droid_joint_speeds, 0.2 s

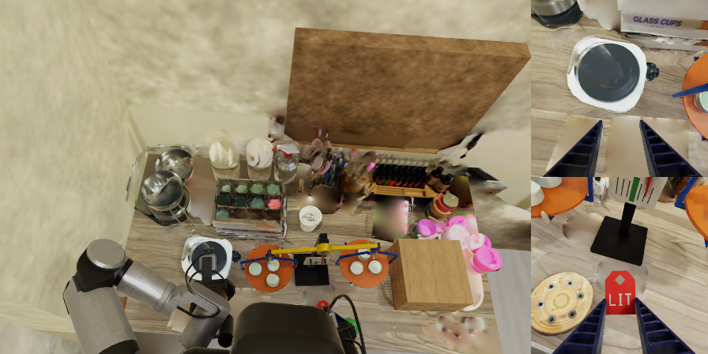R joints 21 -51 45 -137 35 48 -39, 246 -181 82, 76 17 -63, 35 -92 17, 35. L joints -76 54 -100 -140 25 91 -35, 311 154 132, 57 8 -82, 14 -99 0, 46. Camera 31 14 1301, 48 1 -88, 7 -100 2

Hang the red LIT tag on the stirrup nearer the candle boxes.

[0.25, 0.16, -0.08, 0.26, 1.01, -0.64, 0.26, 1.00, 0.00, 0.00, 0.00, 0.00, 0.00, 0.00, 0.00, 0.56]
